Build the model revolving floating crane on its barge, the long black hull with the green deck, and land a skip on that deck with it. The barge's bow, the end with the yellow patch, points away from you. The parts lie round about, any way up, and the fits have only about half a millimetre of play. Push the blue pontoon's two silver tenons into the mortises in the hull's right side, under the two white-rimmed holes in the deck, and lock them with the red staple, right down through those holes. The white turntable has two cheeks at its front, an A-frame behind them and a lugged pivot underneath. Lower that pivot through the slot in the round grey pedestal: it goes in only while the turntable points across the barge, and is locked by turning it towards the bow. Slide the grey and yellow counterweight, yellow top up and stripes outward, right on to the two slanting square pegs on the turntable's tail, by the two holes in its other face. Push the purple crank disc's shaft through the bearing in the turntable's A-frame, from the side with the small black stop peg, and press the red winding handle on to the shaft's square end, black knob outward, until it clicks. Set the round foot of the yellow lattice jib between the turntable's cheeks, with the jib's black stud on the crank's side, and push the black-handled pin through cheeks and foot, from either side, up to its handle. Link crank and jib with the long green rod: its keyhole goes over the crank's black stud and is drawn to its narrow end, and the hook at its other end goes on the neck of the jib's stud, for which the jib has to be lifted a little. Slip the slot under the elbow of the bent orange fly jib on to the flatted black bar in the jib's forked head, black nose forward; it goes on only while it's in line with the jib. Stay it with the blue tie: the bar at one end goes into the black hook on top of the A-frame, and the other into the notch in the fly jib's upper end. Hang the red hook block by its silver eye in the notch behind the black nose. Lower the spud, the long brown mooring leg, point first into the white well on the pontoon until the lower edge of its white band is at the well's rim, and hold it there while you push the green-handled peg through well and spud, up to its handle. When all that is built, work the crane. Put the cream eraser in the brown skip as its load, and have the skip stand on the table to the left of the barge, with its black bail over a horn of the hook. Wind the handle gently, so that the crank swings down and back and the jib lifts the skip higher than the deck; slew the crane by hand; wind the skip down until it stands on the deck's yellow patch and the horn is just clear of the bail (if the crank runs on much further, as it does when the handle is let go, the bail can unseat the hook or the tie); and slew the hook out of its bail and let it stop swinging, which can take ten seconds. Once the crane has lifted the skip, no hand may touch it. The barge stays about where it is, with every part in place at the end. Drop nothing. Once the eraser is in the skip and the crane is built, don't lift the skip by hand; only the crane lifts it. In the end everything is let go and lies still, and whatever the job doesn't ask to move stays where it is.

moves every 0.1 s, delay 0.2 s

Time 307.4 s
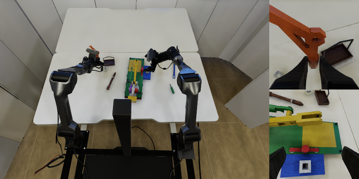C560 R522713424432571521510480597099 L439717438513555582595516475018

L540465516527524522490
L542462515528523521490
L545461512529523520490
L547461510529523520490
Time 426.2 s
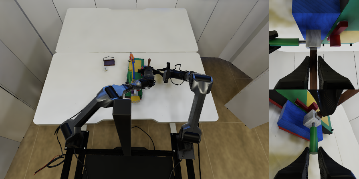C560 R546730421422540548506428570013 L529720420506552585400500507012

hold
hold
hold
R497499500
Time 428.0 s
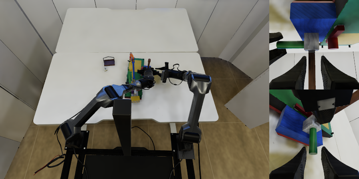C560 R544729420422540549507428569024 L528721419505553585400499507023

R509497493 L501489490
R508497492 L500489490
R508497492 L499490490
R507498493 L499491492
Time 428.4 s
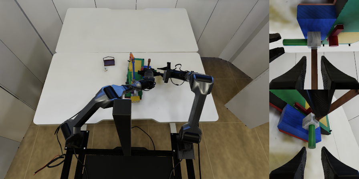C560 R547727419423540549507428569024 L529719415506553585400499508023

R505499495 L499492495
R503500496 L499493497
R502500496 L499494497
R501500496 L499494497
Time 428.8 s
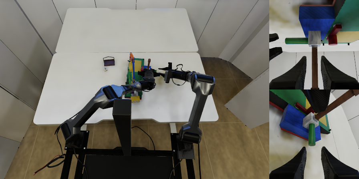C560 R548727418423540549507428569024 L529718414506553585400500508023

R501500496 L499494498
R501501497 L499495498
R501500499 L499497499
hold
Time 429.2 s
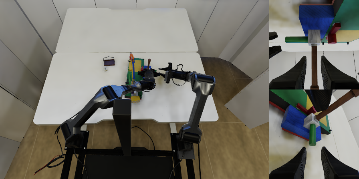C560 R549727418422540549507428569024 L529717413506552585400500507023

hold
hold
hold
L498499501497496499500
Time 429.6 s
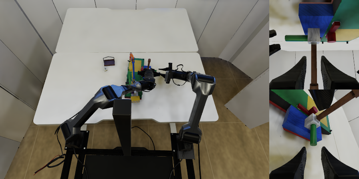C560 R549727417422540548506428570024 L529717413506552585400500507023

L496498501494492498500
L495500498490488495500
L495508495487486494500
L497512493487487489500
L499513492488488486500
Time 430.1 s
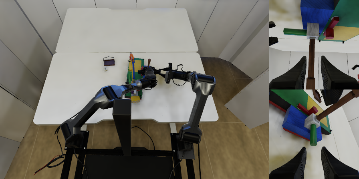C560 R549727417422540548506428570024 L528713413500556583400505497023

L503510490493489482500
L506506490498490479500
L507500494500492476500
L511494497500495474500
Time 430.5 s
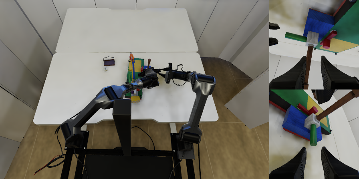C560 R549727417422540548506428570024 L527716410497565576403517482023

L514491499496496475500
L514491500492496476500
L512492504487498481500
L510491508484499484500
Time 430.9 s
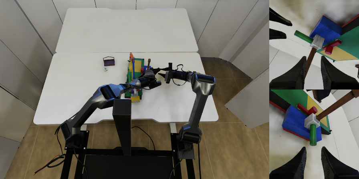C560 R549727417422540548506428569024 L530715407507566575412539474023

L507488510483500488500
L502492510482500491500
L499486494483495490500
L498475480485491488500
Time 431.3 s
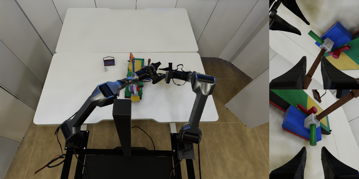C560 R549727417422540548506428569024 L533708410519576562422550463023

R498490494496503502500 L498457469492491485500
R495480488493505504500 L498438463498493482500
R493467476488509508500 L491433456501497482500
R493459469484513510500 L485436453503499482500
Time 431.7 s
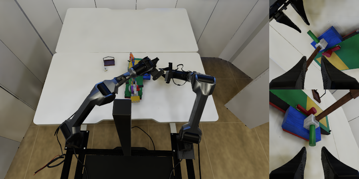C560 R549725417422540548507429570024 L530700403520582554430551449023

R491454458480516513530 L472452451503501484512
R489451450477518515530 L463464449503502485512
R488455442476519517540 L453484452501503488517
R488461438476519518527 L448497455500503491512
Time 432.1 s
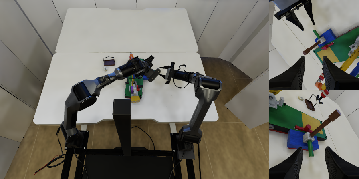C560 R546707403424539553527446579052 L520679385534576555441563449035

R488470434476519518534 L445514463499503495517
R489477431477518519522 L443525469499502498512
R491488434479517518510 L442536482499501503516
R493495439480516516500 L443543492499500508511
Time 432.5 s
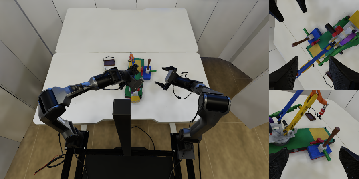C560 R541695384427537557549470582093 L502680371539575554442565451054

R496502453484513513500 L446545511500500514517
R499505464487511510500 L449546526500500519512
R501506480492507506500 L455540544502502522516
R502505491495505503500 L460539556503504525511
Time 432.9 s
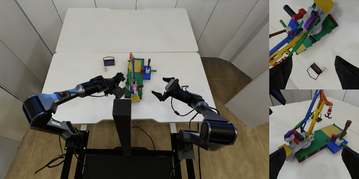C560 R538692365429535561564494577099 L481694369528580552435556449076

R502505498497503501500 L466536566504506526515
R502504499498503500500 L471531572506508525511
R502504499 L475528576507510524505
R502505499 L477528577508511523500
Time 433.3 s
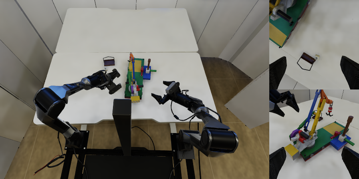C560 R538692361430535562566500575099 L467707386506584554420536452097

R501504500 L480529578508513522500
R501502500 L483531578508515522500
L489533573508517520500
L493534568508519518500
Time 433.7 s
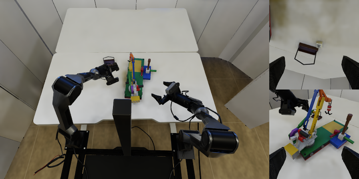C560 R538693361431536563568500574099 L459717411490579561408516464099

L497532554506515512500
L499529543504510507500
L500519525502505502500
L500511513
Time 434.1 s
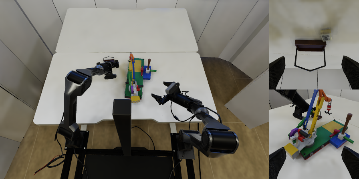C560 R538693361431536563568501573099 L457728431488571569402500483099

L500506506
L500505505
L500505504
L500504503
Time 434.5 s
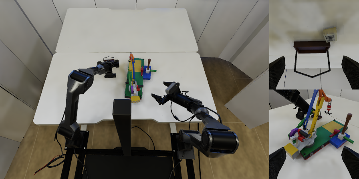C560 R538693361431536563568501573099 L457730435489570571401499486099

L499503501
hold
hold
hold
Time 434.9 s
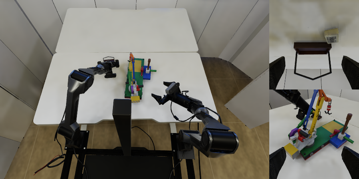C560 R538693361431536563568501573099 L457731436490570571401499486099

hold
L499506506
L499511512
L499511512
L498510510
L499508509
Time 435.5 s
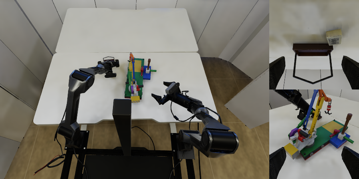C560 R538693361431536563568501573099 L457734438489570571401500485099

L500507508
L500507507
L500506506
L500505506
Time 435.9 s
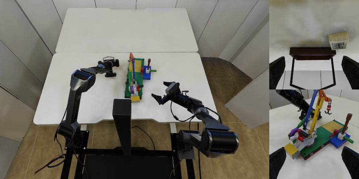C560 R538693361431536563568501573099 L456737441489570571401500485099

L499505506
L499504505
L500503503
hold
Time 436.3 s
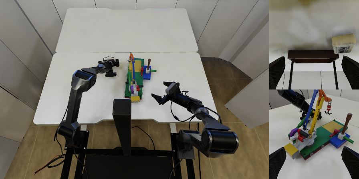C560 R538693361431536563568501573099 L456739443489570571401500485099

L501500500500501500471
L501500500500501500471
L500500500500501500484
L500499500500500500489
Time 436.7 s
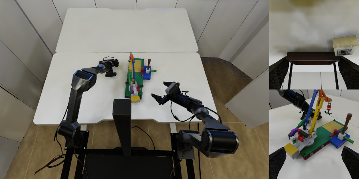C560 R538693361431536563568501573099 L456739444490570570401500485084

L500500500500500500490
L500500500500500500490
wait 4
L500487499
L500476499
L495469497499492494490
L491464496499485488490
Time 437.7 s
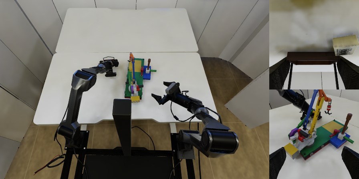C560 R538693361431536563568501573099 L456739443490571570401500486082

L488468494499478483490
L487473492498475480490
L489479491498474478490
L491482491498474477490
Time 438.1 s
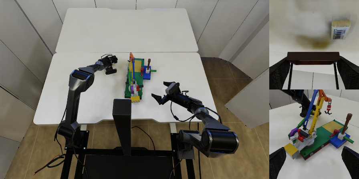C560 R538693361431536563568501573099 L455731442489574567405512471082

L494484491498473476490
L496485492498474476490
L498486492498473476490
L499487492498473476490
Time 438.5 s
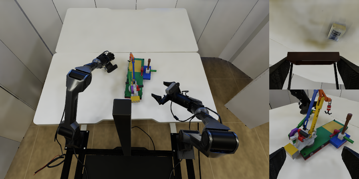C560 R538693361431536563568501573099 L451728439489579560422530445082

L500488492498473477490
L501488493498473477490
L502488493498473477490
L503488494498472477490
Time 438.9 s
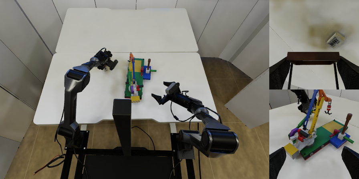C560 R538693361431536563568501573099 L451726436492584554450543425082

L504489494497472477490
L505489495497472477490
L505489495497472477490
L505489495497472477490
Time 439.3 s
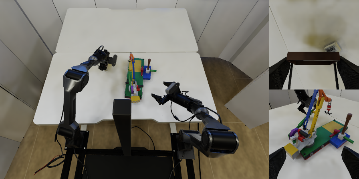C560 R538693361431536563568501573099 L452726434496588548485547413082

L505489496497472478490
L506490497497471478490
L506490497497471479490
L507491497496471479490
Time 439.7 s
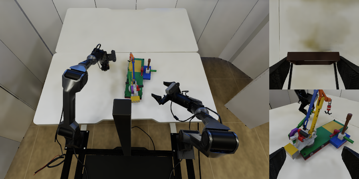C560 R538693361431536563568501573099 L453725433502590543523542412082

L507491497496471479490
L507490498495471479490
L507491498495471479490
L507491499495471479490
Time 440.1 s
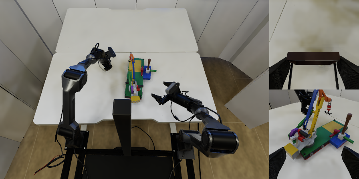C560 R538693361431536563568501573099 L455725431508591540557529423082

L507493499494471480490
L507493499494471480490
L505493499496480486490
L504495500498489492490
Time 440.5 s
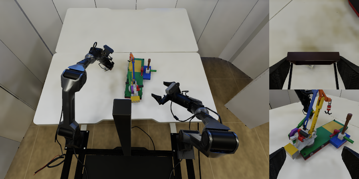C560 R538693361431536563568501573099 L456724431515592537582510444082

L502495500499496496490
L502495500
L502495500
L501496500
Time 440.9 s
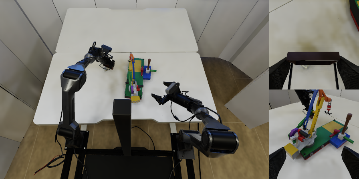C560 R538693361431536563568501573099 L457724431517591537589501455082

L501496500
L501496500
L500497500
L500497501
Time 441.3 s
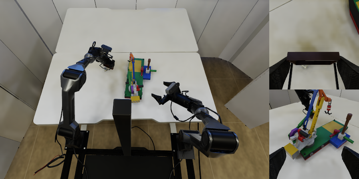C560 R538693361431536563568501573099 L457724430518591536589500455082

L500497501
L500498500
hold
hold
